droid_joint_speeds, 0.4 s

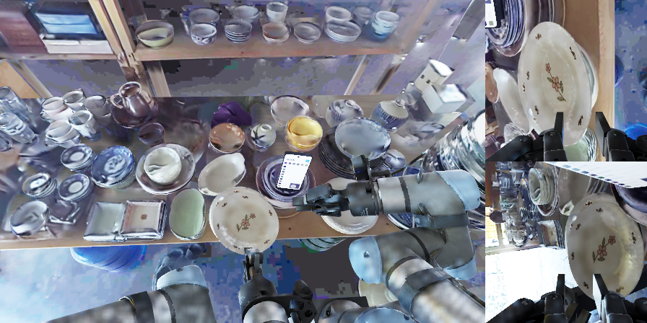R joints -82 -68 -152 -22 146 32, 280 -171 219, 13 85 -50, -9 -49 -86, 28. L joints -161 -85 -139 -34 133 26, 173 -42 147, 69 9 -72, -72 9 -69, 32. Camera 75 -7 751, 53 -5 -85, -4 -100 3

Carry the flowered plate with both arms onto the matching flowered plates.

[0.00, 0.00, 0.00, 0.00, 0.00, 0.00, 0.68, -0.06, 0.09, 0.07, -0.23, 0.01, -0.09, 0.55]
